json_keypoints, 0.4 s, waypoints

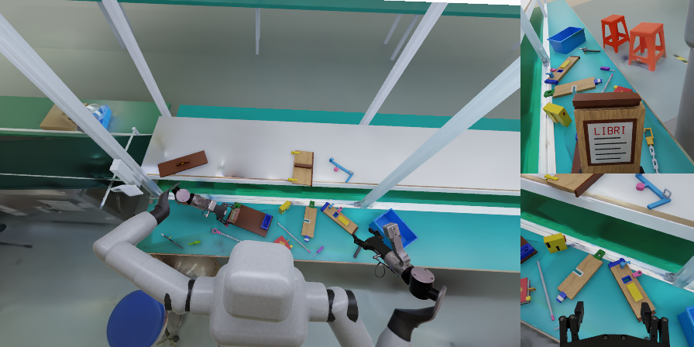R 259 -423 288, 73 32 -61, 40 -92 1, 71. L 343 150 166, -14 -84 -53, -94 27 -19, 64. Camera 12 8 1196, 49 1 -87, 6 -100 2
{"right": {"points": [171.6, -461.3, 361.1, 240.9, -381.7, 288.1, 277.4, -464.6, 288.6]}, "left": {"points": [359.7, 250.3, 229.8, 303.7, 161.3, 158.4, 382.9, 138.4, 174.1]}}

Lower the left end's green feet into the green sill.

{"left": {"points": [365.3, 239.0, 225.9, 332.5, 131.1, 179.7, 372.2, 121.8, 193.3]}}
